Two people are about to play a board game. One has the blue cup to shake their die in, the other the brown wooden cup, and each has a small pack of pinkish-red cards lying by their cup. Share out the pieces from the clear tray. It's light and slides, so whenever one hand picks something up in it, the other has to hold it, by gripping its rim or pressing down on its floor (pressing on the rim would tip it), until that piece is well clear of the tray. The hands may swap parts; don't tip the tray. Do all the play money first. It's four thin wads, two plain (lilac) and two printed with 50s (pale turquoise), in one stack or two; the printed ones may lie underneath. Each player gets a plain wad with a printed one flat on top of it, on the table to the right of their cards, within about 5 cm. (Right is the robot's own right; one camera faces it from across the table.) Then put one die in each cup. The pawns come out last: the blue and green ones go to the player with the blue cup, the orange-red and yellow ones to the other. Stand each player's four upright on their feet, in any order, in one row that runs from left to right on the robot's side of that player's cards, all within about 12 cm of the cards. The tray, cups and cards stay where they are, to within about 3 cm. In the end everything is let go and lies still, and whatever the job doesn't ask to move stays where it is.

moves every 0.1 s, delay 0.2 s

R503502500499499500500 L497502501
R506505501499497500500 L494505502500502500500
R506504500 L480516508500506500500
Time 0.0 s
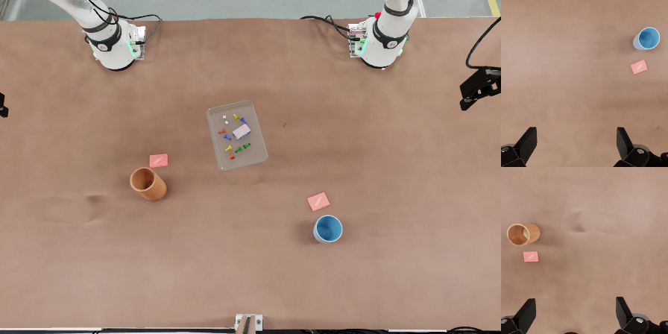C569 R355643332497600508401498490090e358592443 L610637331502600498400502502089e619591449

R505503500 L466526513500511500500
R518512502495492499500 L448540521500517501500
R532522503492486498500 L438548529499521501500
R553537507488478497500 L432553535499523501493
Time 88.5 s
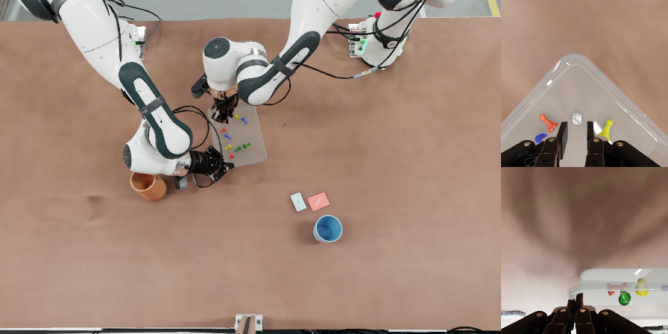C569 R477753345573567516478500598004e392624408 L472752391500600498557502582025e571625421

L492516500
L491512499
L490509498
L489508498
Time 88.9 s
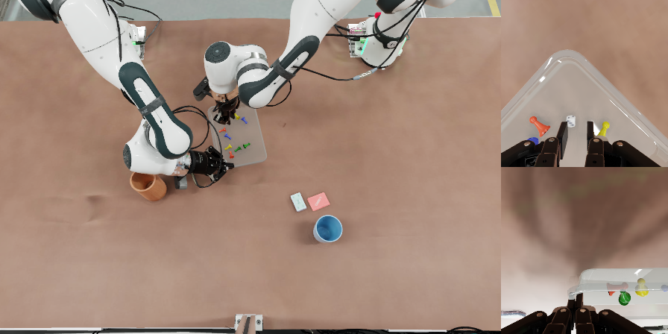C569 R477753345573567516478500598004e392624408 L473755392501600500557500582025e571626420

L490508498
L490508498
L490508498
L490508498
L490508498
L490508498
L492508498
L495506499
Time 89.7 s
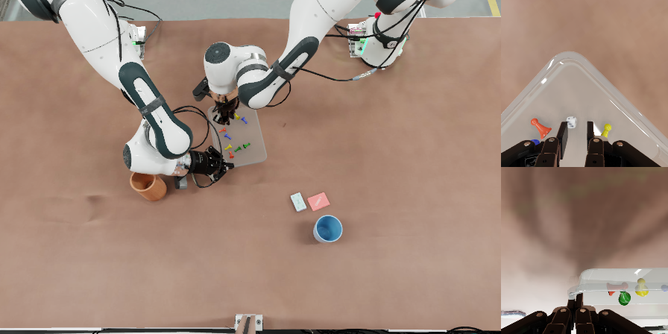C569 R477753345573567516478500598004e392624408 L472756391500600499557500582025e570627420

L497503499
L498500498
L499498498
L499498498
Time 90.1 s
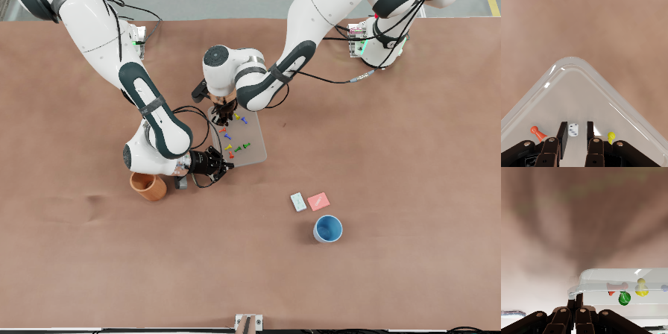C569 R477753345573567516478500598004e392624408 L471758391500600500556500583025e569629419

L499498498
L499499498
L499499498
L500499499
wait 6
L500499499500500499474
L500499499500500499474
L500499499500500499476
L501500499500500499490
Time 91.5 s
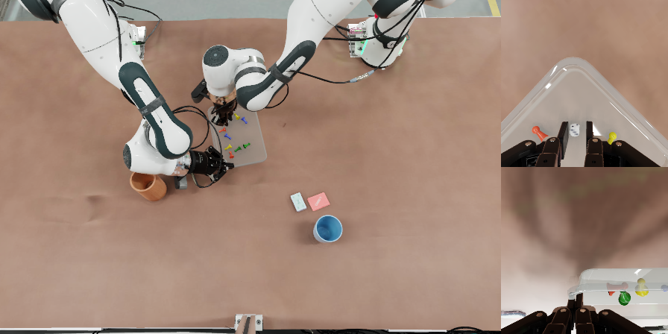C569 R477753345573567516478500598004e392624408 L471757391500600500556500583010e569629419

L501500500500500499490
L501500500500500499490
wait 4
L501495500
L501489500
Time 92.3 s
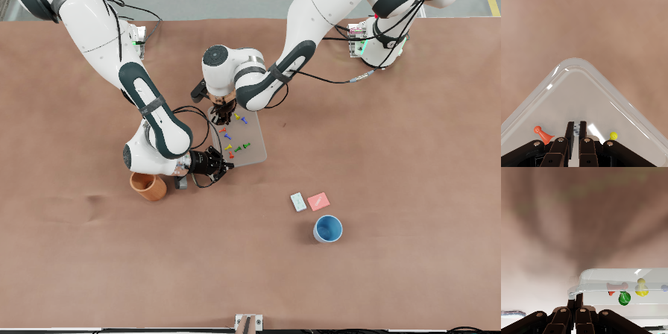C569 R477753345573567516478500598004e392624408 L471757391500600500556500583010e569629419

L501476499
L502464500
L511453492501495500490
L520445484501490500490
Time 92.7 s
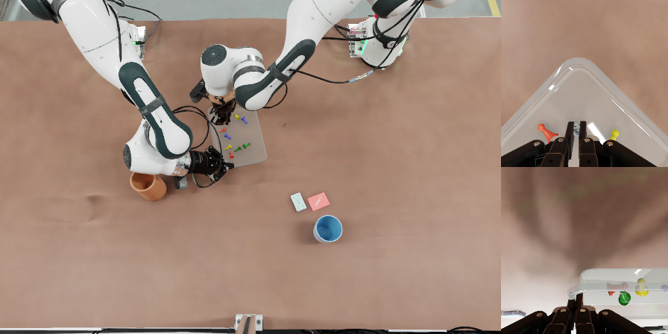C569 R477753345573567516478500598004e392624408 L470755390501600499556500583010e569628420

L538447464501480500490
L552453448501472501490
L564466437501465501490
L571476432501461500490
